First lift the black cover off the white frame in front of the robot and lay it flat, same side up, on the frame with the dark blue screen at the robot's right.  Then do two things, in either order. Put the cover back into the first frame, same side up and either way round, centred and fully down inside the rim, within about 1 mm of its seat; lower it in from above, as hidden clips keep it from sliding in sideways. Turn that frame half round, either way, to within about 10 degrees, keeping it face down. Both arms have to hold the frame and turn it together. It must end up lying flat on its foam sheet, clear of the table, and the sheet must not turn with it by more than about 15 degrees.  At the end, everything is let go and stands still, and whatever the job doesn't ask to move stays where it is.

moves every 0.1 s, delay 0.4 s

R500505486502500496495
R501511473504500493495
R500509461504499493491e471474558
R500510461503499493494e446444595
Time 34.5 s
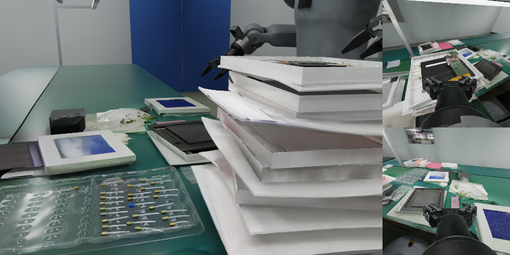C516 R517548605429560462451498587102e660505634 L574510411421561509511499599102e708475452

R507518460506498490491e422441598
R509520459507498489494e406460574
R508518458506497489491e400479549
R505514460506497491493
R501511463505498493490
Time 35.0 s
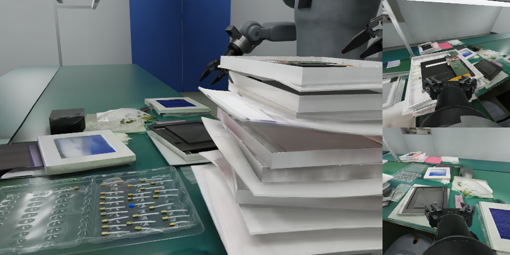C516 R515552593435569467454499589093e645497654 L574510411421561509511499599102e708475452

R500510462504498493493e418514496
R498511464505499493491e421517487
R497511466505499493494
R497510463504499493491
R497511463504499493494e443527464
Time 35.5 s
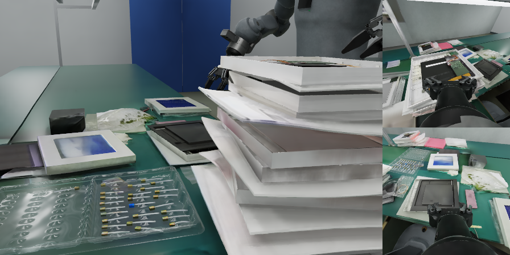C516 R519561574449582474453499588080e602493672 L574510411421561509511499599102e708475452

R496511463504499493491
R497511464505500493494
R498512463505500492491e459523454
R498512463504500492494e449502458
R496512465504501493491
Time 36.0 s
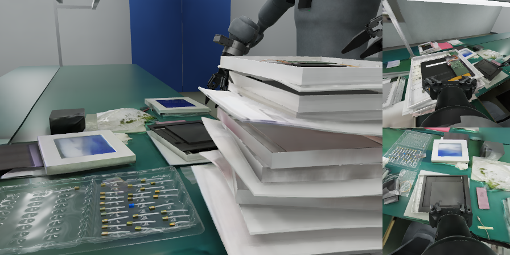C516 R519567558462591482453498588068e570504660 L574510411421561509511499599102e708475452

R496512467506500493493
R497512466506500493490e447476456
R494512467506500494493
R496512470505500494491
R497510475504500494494e477489464
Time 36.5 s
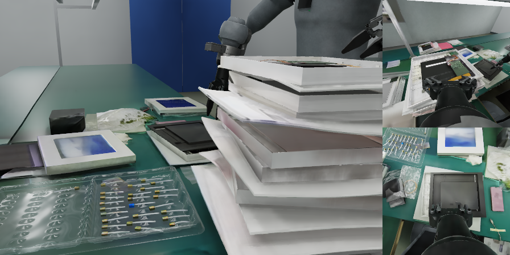C516 R520573541475596488454499589057e550510641 L574510411421561509511499599102e708475452

R497508480503501496500e480486471
R496505489
R498504492502500498494
R499505491502500497495e487485483
R498504489502500498500e484480482
